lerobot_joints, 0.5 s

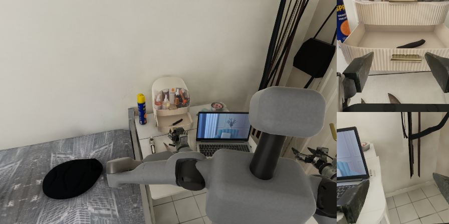R joints -98 65 73 133 39 -35 -25, 416 -338 215, 92 25 -29, 25 -97 -3, 88. L joints 49 -25 19 -125 -58 -8 -71, 506 358 140, 91 35 -22, 36 -93 0, 71. Camera -441 213 1046, 77 16 -62, 20 -98 0
{"right_j1.pos": -98.3, "right_j2.pos": 65.3, "right_j3.pos": 73.2, "right_j4.pos": 133.5, "right_j5.pos": 38.5, "right_j6.pos": -34.7, "right_j7.pos": -25.4, "right_grip.pos": 100, "left_j1.pos": 49.1, "left_j2.pos": -24.7, "left_j3.pos": 18.9, "left_j4.pos": -124.7, "left_j5.pos": -58.2, "left_j6.pos": -7.9, "left_j7.pos": -71.1, "left_grip.pos": 80}

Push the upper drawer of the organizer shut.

{"right_j1.pos": -98.3, "right_j2.pos": 65.3, "right_j3.pos": 73.2, "right_j4.pos": 133.5, "right_j5.pos": 38.5, "right_j6.pos": -34.7, "right_j7.pos": -25.4, "right_grip.pos": 100, "left_j1.pos": 46.0, "left_j2.pos": -33.2, "left_j3.pos": 21.2, "left_j4.pos": -112.6, "left_j5.pos": -52.7, "left_j6.pos": -9.7, "left_j7.pos": -66.8, "left_grip.pos": 80}
